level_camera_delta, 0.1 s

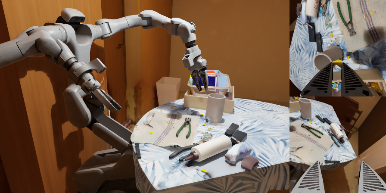R -117 319 729, 71 65 -26, -2 -34 -94, 119. L 327 332 1041, 32 93 -15, -70 34 63, 26. Camera 510, 0 34 94, 100 0 0

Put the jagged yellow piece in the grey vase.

L543495476497498495495
